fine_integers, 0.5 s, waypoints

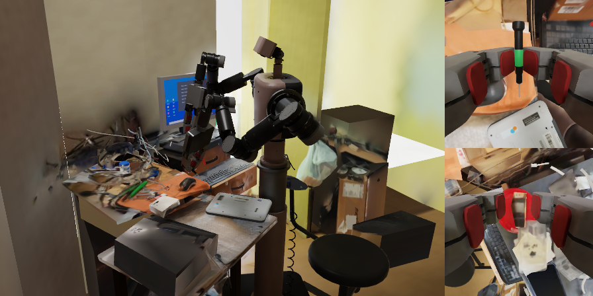R 401 -317 244, 21 10 -97, 41 -91 -1, 46. L 407 -43 150, 20 -39 -90, -76 -64 10, 13. Camera 440 1775 919, -10 -93 -34, -99 10 0
40136,-31686,24429,-29966,-6492,-3535,4649,40720,-4266,14953,25636,-11665,5132,1298

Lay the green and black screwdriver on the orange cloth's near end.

40132,-31672,24426,-29968,-6492,-3538,4558,40797,-4607,14645,25636,-11650,5094,1259
